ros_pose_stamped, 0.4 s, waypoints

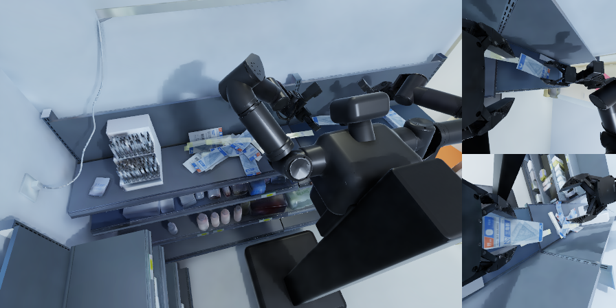R 368 -247 153, 13 67 -73, 95 -28 -9, 75. L 328 -78 211, 2 -73 -68, -100 -4 2, 103. Camera -367 512 1027, 59 -14 -80, -23 -97 0
right_pose: {position: {x: 0.3676, y: -0.2467, z: 0.1530}, orientation: {x: -0.756, y: -0.544, z: -0.267, w: 0.249}}
right_gripper: {position: 0.0752}
left_pose: {position: {x: 0.3283, y: -0.0780, z: 0.2108}, orientation: {x: 0.663, y: -0.633, z: 0.281, w: 0.283}}
left_gripper: {position: 0.1026}

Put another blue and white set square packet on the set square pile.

right_pose: {position: {x: 0.3863, y: -0.4589, z: 0.0900}, orientation: {x: -0.881, y: -0.252, z: -0.359, w: 0.176}}
right_gripper: {position: 0.0621}
left_pose: {position: {x: 0.3282, y: -0.0782, z: 0.2107}, orientation: {x: 0.663, y: -0.633, z: 0.281, w: 0.283}}
left_gripper: {position: 0.1030}
